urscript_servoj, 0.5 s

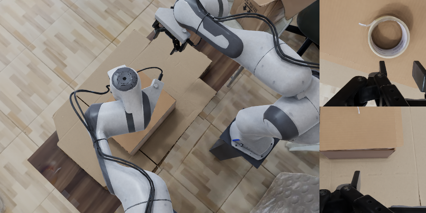R joints -43 -17 31 -124 40 103 65, 497 -251 380, 10 49 -87, 99 -5 9, 88. L joints -45 -8 9 -118 5 115 -59, 445 9 358, 10 1 -99, -34 94 -3, 38. Camera 180 131 1375, 16 -18 -97, -75 -66 0
servoj([-0.7431, -0.2977, 0.5384, -2.1580, 0.6902, 1.8053, 1.1430]) # right
rq_move(0) # right
servoj([-0.7774, -0.1474, 0.1604, -2.0634, 0.0884, 2.0099, -1.0231]) # left
rq_move(143) # left

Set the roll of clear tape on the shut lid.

halt
